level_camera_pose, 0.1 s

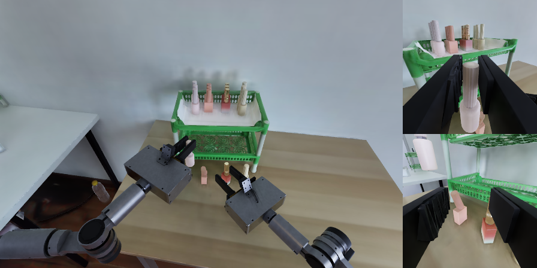R 75 503 359, -57 11 82, 82 0 57, 48. L -39 388 386, 57 2 82, 82 1 -57, 17. Base. Head 0 42. Camera 613, 0 67 74, 100 1 0
R519626340443511582582500557048 L490597346557502582582501443017 B500500500 E500500

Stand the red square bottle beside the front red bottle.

R520625341446509584584501554048 L490595347553502585585501447014
